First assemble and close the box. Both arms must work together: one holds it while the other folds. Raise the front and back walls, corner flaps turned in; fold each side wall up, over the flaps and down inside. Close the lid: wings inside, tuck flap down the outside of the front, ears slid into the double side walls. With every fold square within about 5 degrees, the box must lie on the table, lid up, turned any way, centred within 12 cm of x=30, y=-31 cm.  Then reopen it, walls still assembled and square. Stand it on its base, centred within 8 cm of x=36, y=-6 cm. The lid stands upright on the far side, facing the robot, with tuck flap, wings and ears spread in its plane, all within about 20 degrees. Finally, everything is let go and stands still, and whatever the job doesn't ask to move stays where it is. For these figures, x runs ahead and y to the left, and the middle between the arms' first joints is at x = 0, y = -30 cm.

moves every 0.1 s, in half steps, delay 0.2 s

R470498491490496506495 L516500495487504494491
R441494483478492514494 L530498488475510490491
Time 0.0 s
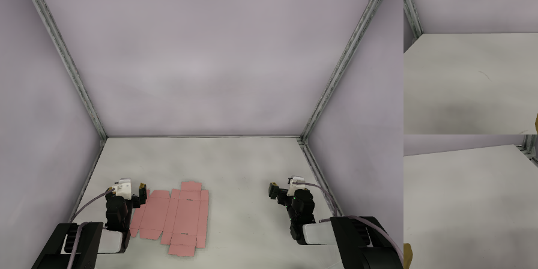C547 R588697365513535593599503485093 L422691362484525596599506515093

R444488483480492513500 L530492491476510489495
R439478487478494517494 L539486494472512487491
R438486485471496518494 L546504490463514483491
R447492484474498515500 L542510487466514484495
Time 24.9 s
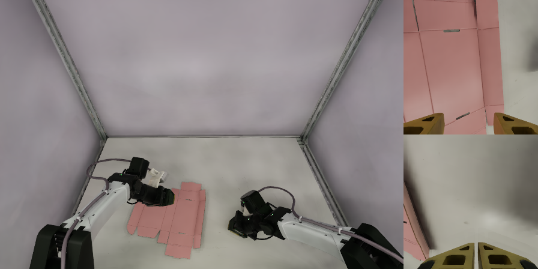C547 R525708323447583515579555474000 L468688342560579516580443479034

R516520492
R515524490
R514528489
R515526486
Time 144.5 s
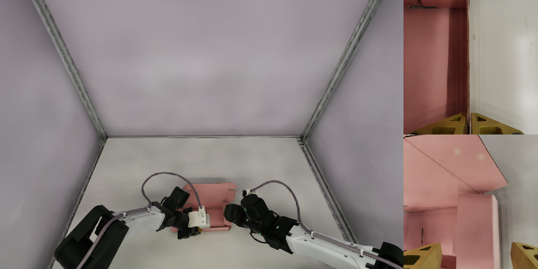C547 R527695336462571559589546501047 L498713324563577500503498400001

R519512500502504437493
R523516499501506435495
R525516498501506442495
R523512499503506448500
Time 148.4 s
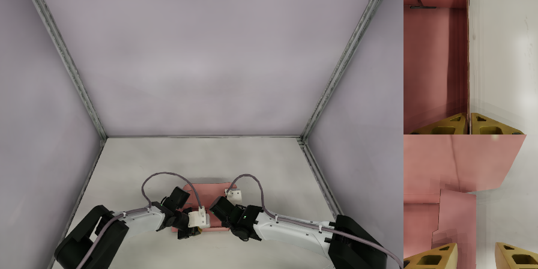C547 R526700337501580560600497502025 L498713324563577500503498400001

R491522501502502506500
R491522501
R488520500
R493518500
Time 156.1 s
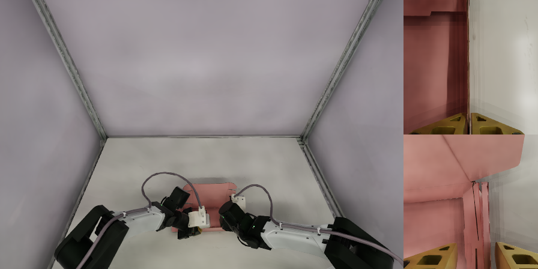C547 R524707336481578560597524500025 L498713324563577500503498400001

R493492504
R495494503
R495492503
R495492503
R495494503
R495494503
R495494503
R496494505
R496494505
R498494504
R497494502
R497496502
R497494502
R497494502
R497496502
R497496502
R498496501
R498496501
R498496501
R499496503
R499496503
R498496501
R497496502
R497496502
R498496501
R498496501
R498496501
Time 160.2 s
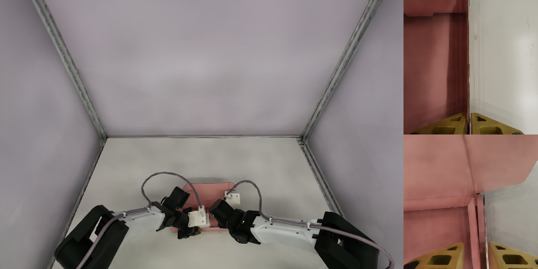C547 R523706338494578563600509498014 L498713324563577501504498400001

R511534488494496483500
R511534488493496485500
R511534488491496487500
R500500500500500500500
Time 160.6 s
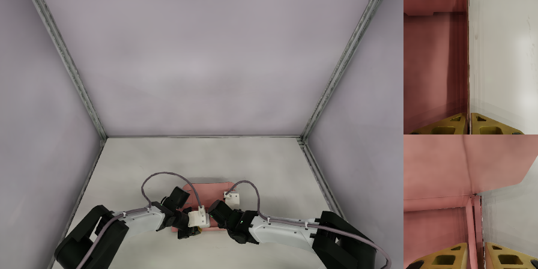C547 R523706339497577564600506498011 L498713324563577501504498400001

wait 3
R502502496496494498500
R505504492492490495500
R506506491493490493500
R503508491493490493500
R505512490494492490500
R505516490494494490500
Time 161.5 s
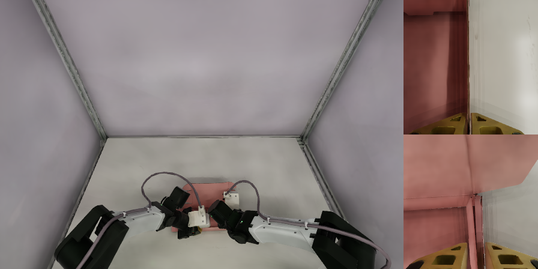C547 R523706339497577564600505500011 L498713324563577501504498400001

R503520491494494490500
R506524491492496488500
R506526491494496490500
R507528493494496490500
R507528493494496490500
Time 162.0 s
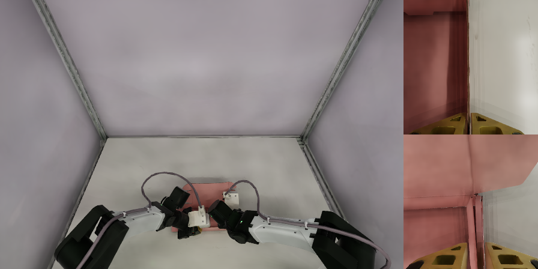C547 R523706339497577563600504500010 L498713324563577501504498400001

R507528493494496490500
R507528493494496490500
R507528493494496490500
R507528493494496490500
R507528493494496490500
R507528493494496490500
R507528493494496490500
R507522493494496490500
R507516493494496490500
R507510493494496490500
R507506493494496490500
R507502493494496490506
R506496494495496492506
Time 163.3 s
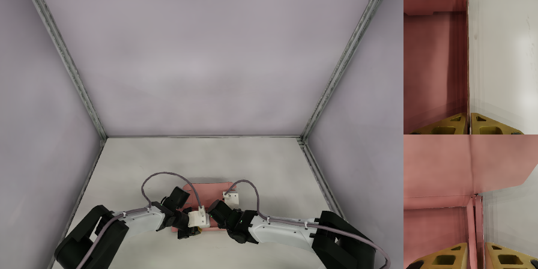C547 R523706338497578563600503500010 L498713324563577501503498400001

R506496494495496492500
R509500492496496491505 L497500507
R513504491495498489505 L497500509
R517510489495498489500 L497500509
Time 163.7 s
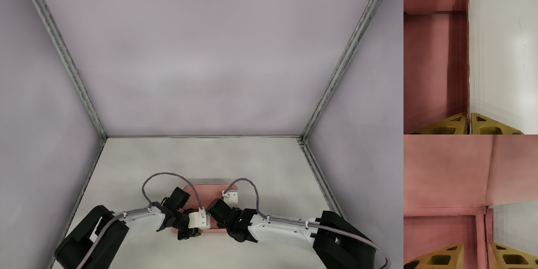C547 R522705339496578563600504501015 L498713323564577499501497400001

R515514490495498489500 L497500509
R515520490495498489500 L497500509
R515524490495498489500 L497500509
R515526490495498489500 L497500509
R515532490496498491500 L497500509
R515538490496498491500 L497500509
R517542489495498489500 L498500508
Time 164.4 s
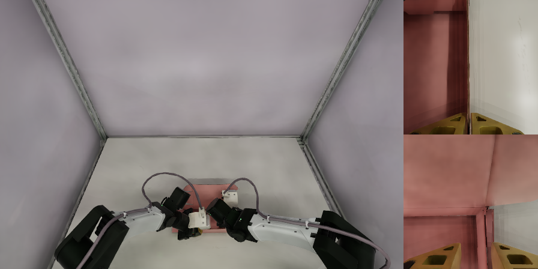C547 R522704339496578563600504501020 L498713323564577499501497400001

R520544487494498487500 L499500506
R524542485494498487500 L499500506
R525538484494498487500 L499500506
R527538483493498485500 L499500506
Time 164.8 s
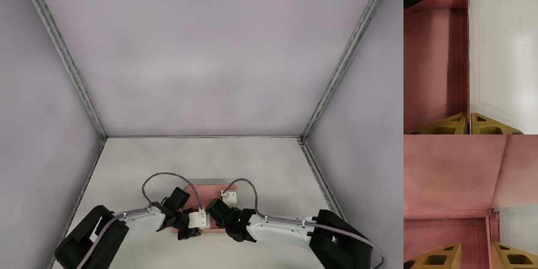C547 R520705340495577563600506501020 L498713323564577499502497400001

R529538482492498484500 L499500506
R529538482492498484500 L499500506
R529538482492498484500 L500500504
R529538482492498484500 L500500504
R529538482492498484500 L500500504
R529538482492498484500 L499500506
R529538482492498484500 L499500506
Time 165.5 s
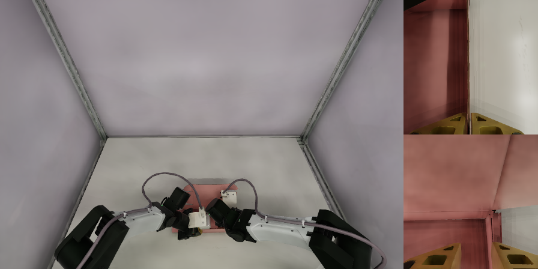C547 R520705340495577564600506501020 L498713323564577499502497400001

R527536483492498484500 L499500506
R529536482492498484500 L500500504
R529536482490498485500 L500500504
R529536482490498485500 L500500504
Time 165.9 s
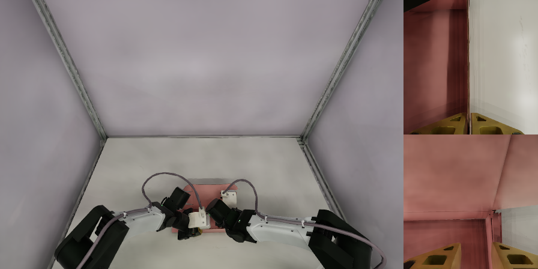C547 R520705340494576564600506501020 L498713323564577499502497400001

R528536480490498485500 L500500504
R528536480490498485500 L500500504
R528536480490498485500 L500500504
R529536482490498485500 L500500504
R528536480490498485500 L500500504
R528536480490498485500
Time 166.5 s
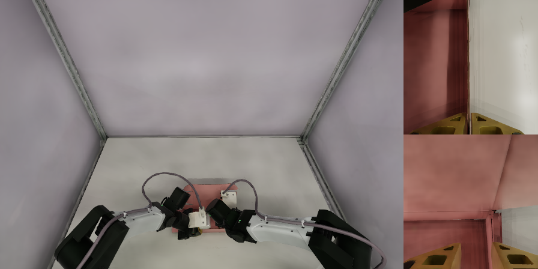C547 R520705340494576565600506502020 L498713323564577499502497400001

R528536480490498485500
R515518490495500492500
R500498500499500498500
R496486500
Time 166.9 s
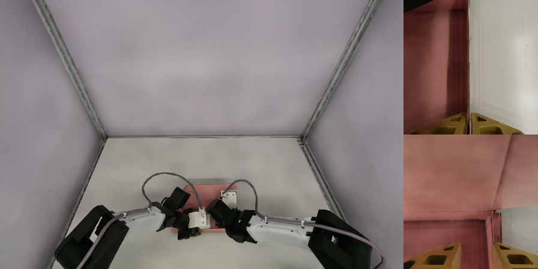C547 R520705340494576565600506502020 L498713323563577499502497400001

R492476503
R497468499
R502464499
R511472491498500497500
R512474490497500495500
R512472490498500497500
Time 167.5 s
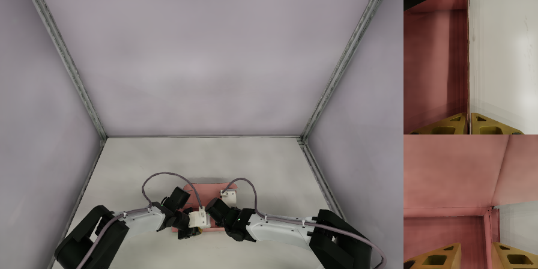C547 R520705340495577564600504502020 L498713324563577501503499400001

R512472490498500497500
R511470491498500497500
R507470493
R502476496
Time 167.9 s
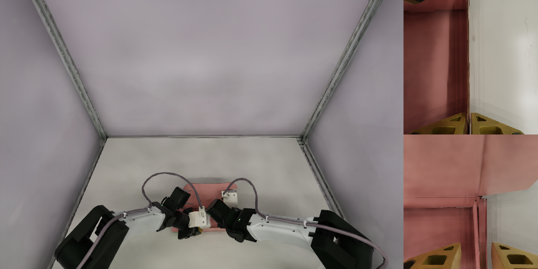C547 R523706338499579561600499502020 L498713324563577501503499400001

R497478499
R496476500
R496476500
R496476500
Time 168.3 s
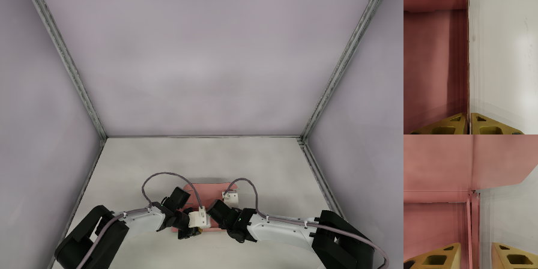C547 R524706337501580560600497502020 L498713324563577501503499400001

R496476500
R496476500
R496478500
R496482500
R496490500
R496494500
R497494502
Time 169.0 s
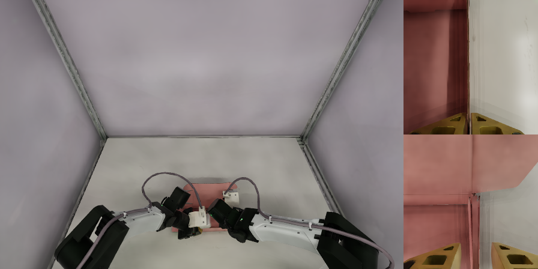C547 R524704337500579561600499502020 L498713324563577501503499400001

R497494502
R495494503
R495494503
R495494503
R495494503
R497494502
R497494502
R498496501
R498496501
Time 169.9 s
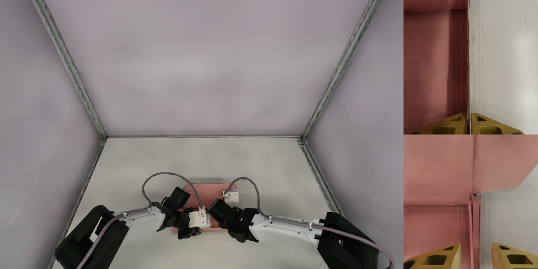C547 R524703337500579561600499502020 L498713324563577501503498400001

R498496501
R498496501
R498496501
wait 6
R503510498
R506520494
R506528494
R507534496
R509536496
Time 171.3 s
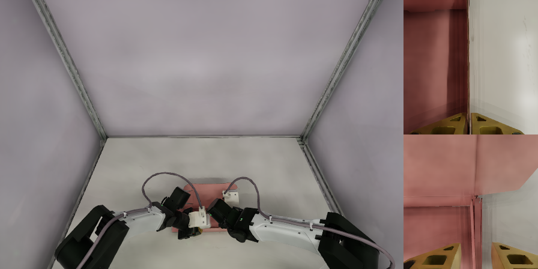C547 R524703337499579561600500502020 L498713324563577500503498400001

R509540496
R509544496
R511544495
R513548494497500495492
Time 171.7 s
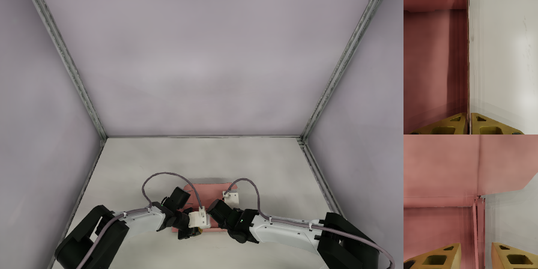C547 R523704337498578562600502502020 L498713324563577500503498400001

R513550494496500493492
R515550493496500493491
R515546493495500492500
R515544493496500493500
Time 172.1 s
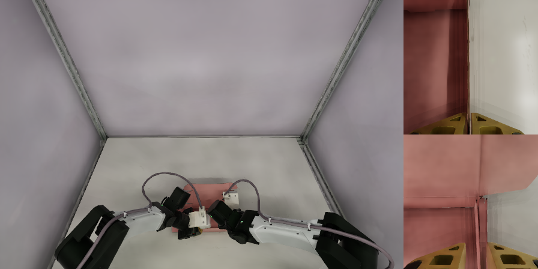C547 R523705338497578563600503502011 L498713324563577500503498400001

R515542493496500493500
R515540493496500493500
R515540493495500492500
R515542493495500492500
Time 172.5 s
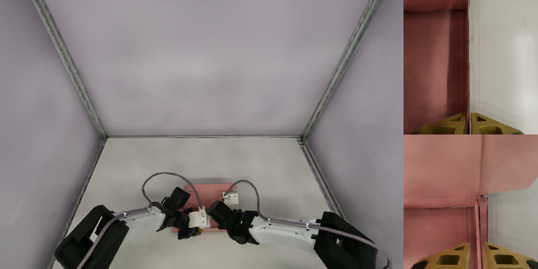C547 R523705338497578563600503502006 L498713324563577500503498400001

R515540493495500492500
R515540493495500492500
R515540493495500492500
R515540493495500492500
R515540493495500492500
R516538492495500492500
R519538488492500491500
R521538484491500489500
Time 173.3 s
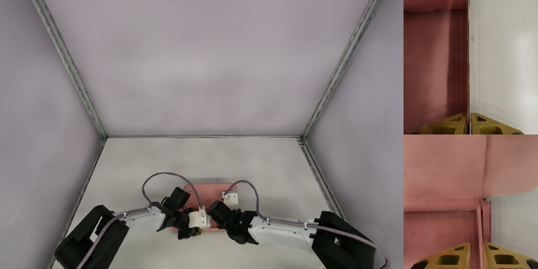C547 R522706339496577564600504501006 L498713324563577500503498400001

R521538484491500489500
R521538484491500489500
R511516491494500494500
R502494496499500498500
R506484494
R510474494
R516472488494500494500
R520468487492500491500
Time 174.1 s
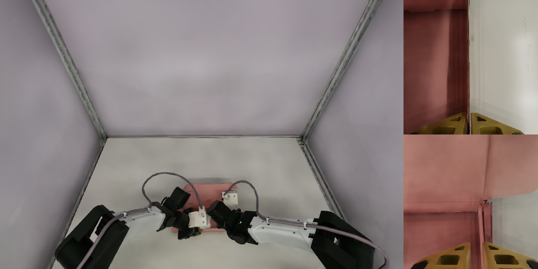C547 R522706339496576564600504501006 L498713324563577500503498400001

R513470491494500494516
R505472497496500498516
R502476499498500501509
R498476501
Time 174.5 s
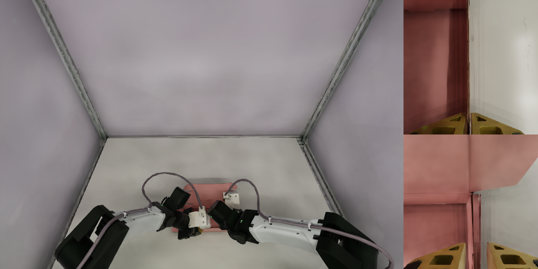C547 R525705337500579562600499501013 L498713324563577500503498400001

R495474503
R493474504502500506500
R493476504502500506517
R493478504502500506517
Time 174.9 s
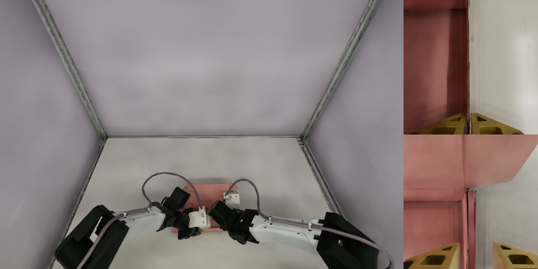C547 R526705336502580560600496501021 L498713324563577500503498400001

R493486504502500506510
R493494504502500506500
R493504504502500506500
R493512504502500506500
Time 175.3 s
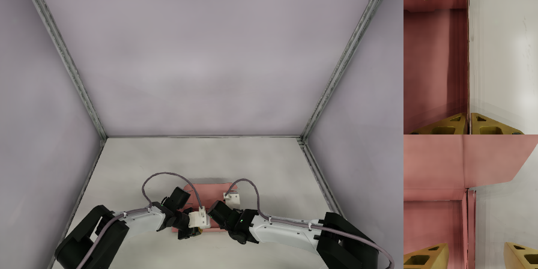C547 R526705336502580560600496501039 L498713324563577500503498400001

R495514503
R500522500
R502526499
R502528499
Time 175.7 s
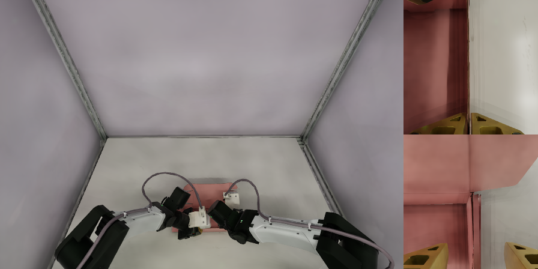C547 R525705337500579562600499501039 L498713324563577500503498400001

R502528499
R502528499
R502524499
R502522499
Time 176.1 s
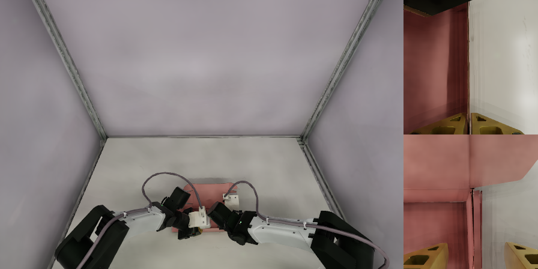C547 R525708337500579562600499501039 L498713324563577500503498400001

R502516499
R502514499
R503512498
R503512498
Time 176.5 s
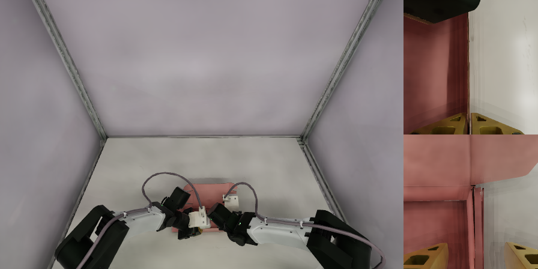C547 R524709337500579562600499501039 L498713324563577500503498400001

R503512498
R505512497
R505512497
R505512497
R505512497
R505512497
R503510498
R502508499
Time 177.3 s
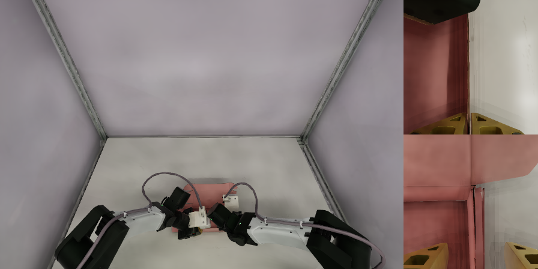C547 R524710337500579562600499501039 L498713324563577500503498400001

hold
hold
hold
R500502500500502500485
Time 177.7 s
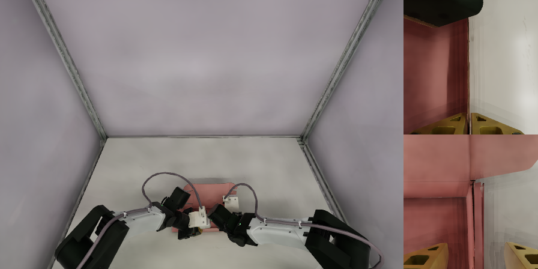C547 R525710336500579561600499502039 L498713324563577500503498400001

R500502500500502500485
R500500500500502500479
R499498503500502500486
R499496503501502502493
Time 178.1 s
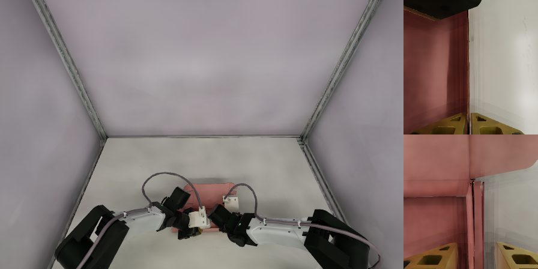C547 R525711336500579561600499502022 L498713324563577500503498400001

hold
R499496503
R499496503
R499496503
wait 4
R500496500500500500495
R498496501500500500495
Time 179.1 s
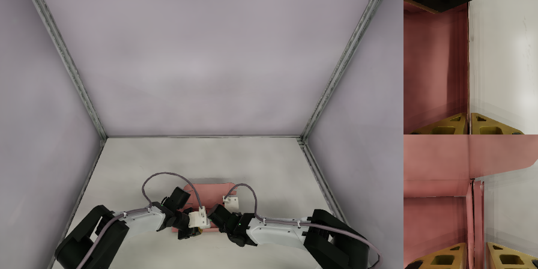C547 R524711336500579561600499501012 L498713324563577500503498400001

hold
hold
hold
hold
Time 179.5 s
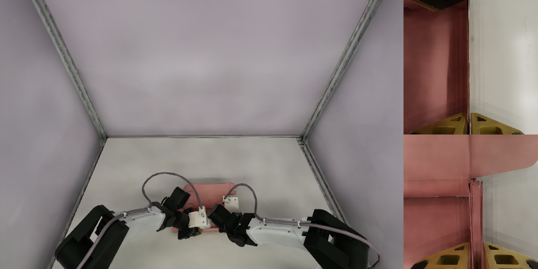C547 R524711336500579561600500501006 L498713324563577500503498400001

R500498500500500500508
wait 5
L500500500500500500515
L500500500500500500515
L500500500500500500512
hold
hold
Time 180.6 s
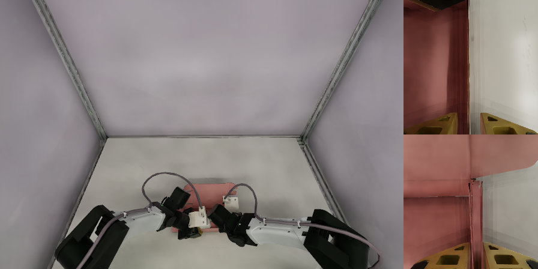C547 R524711336500579561600500501006 L498713324563577500503498400015

hold
L493488500500500500506
L487476499500500500506
L467454500
L451432501
L461434502505502497500
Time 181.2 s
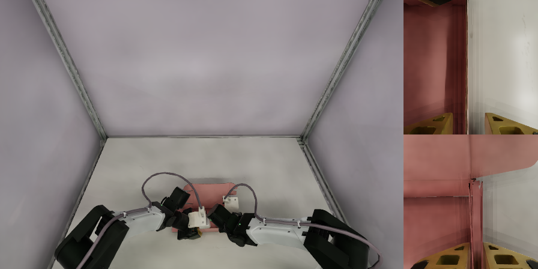C547 R524711336500579561600500501006 L497713323562578499503496400021

L458448498503506486495
L452466495499508477495
L437472498498508471491
L434472493499508465493
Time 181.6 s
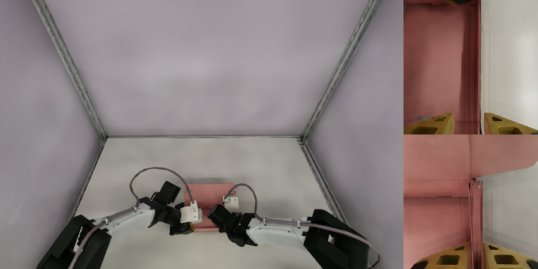C547 R524711336500579561600500501006 L490705326564577503506499400018

L448478505502504463494
L459484521506496461500
L483488514505498471500
L484498527505494471500
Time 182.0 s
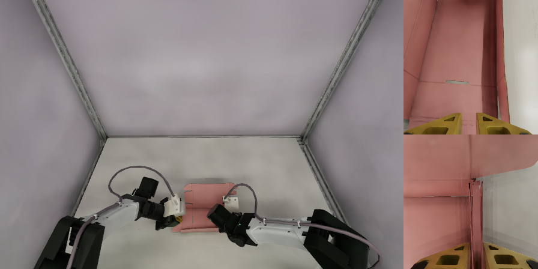C547 R524711336500579561600500501006 L478703332574567507511498401008

L479498545506488468500
L469502563508480464494
L463500569508476464494
L481494548508484471500
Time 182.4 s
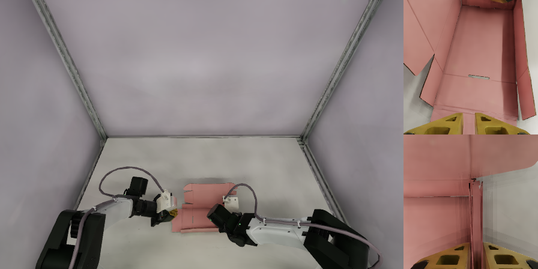C547 R524711336500579561600500501006 L473703338581558514518497402003

L499496543508494478500
L510500541505500485500
L513508542502502489500
L510500546505502492500
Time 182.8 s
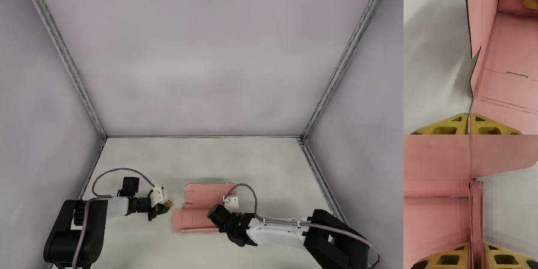C547 R524711336500579561600500501006 L468705346584549523528498404000

L509494540506502491500
L509494530505502492500
L511498521503502493500
L514498517503504493500
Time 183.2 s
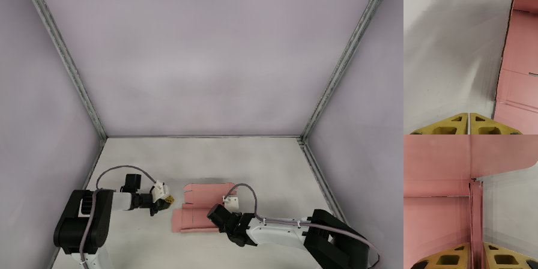C547 R524711336500579561600500501006 L468708353585548524529497404000

L514498517503504493500
L517498515503504493500
L518496513503504493500
L518496510503504493500
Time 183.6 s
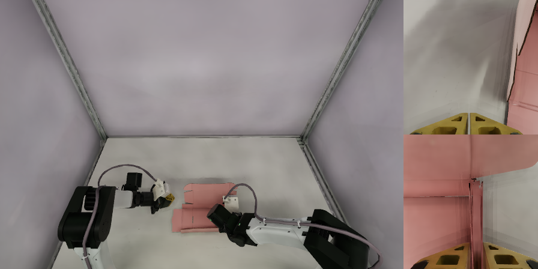C547 R524711336500579561600500501006 L469710356585547524529497404000

L514494507503504493500
L513492506501504494500
L512490504501504494500
L512490504501504494500
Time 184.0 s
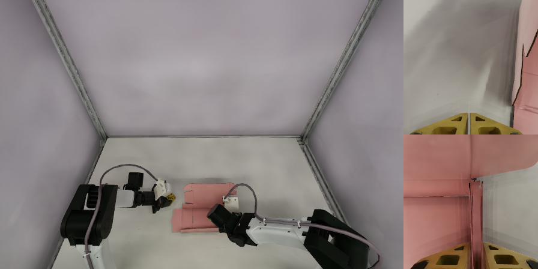C547 R524711336500579561600499501006 L470710356585547524529497404000

L510494501501504494500
L512494500501502494500
L512494500501504494500
L511494498501504494500
L509496496
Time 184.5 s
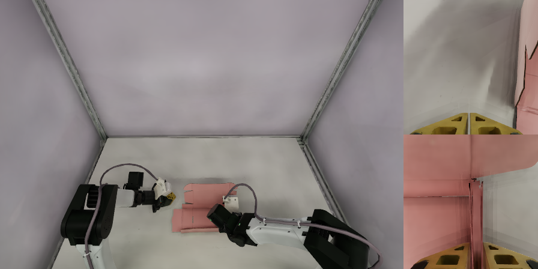C547 R524711336500579561600499501006 L470710357585547525529498404000

L509494496
L509496496
L509496496
L509496496
L509496496
L509494496
L509496496
L509496499
L507496500
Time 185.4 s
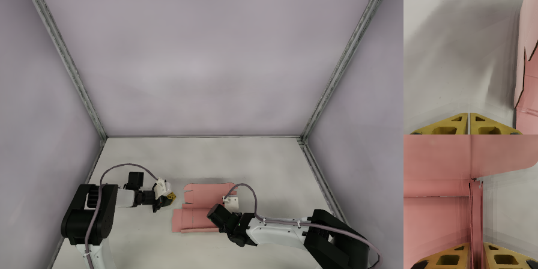C547 R524711336500579561600499501006 L470710357585546524528498404000

L504496500
L504496500
L504496500
L504496500
L504496500
L504496500
L503498501
hold
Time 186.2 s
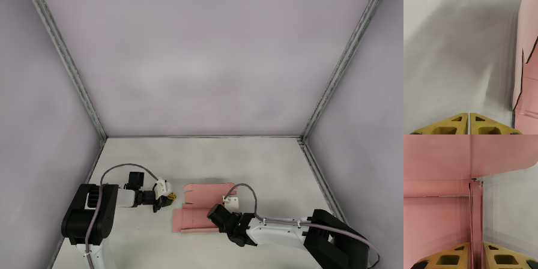C547 R524711336500579561600499501006 L471710357586545524528498404000

hold
hold
L525502498500498500500
L551504494500496500500
L557508492
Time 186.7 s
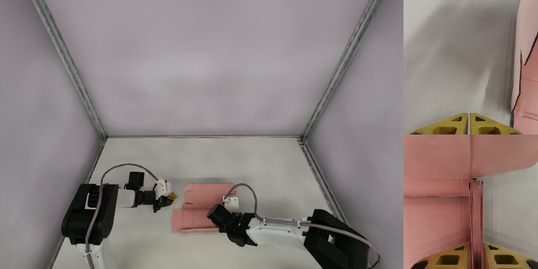C547 R524711336500579561600499501006 L471709357586545523527498404000

L546512494498492504500
L511510488499488506500
L489510469500488507500
L485510448500490507500
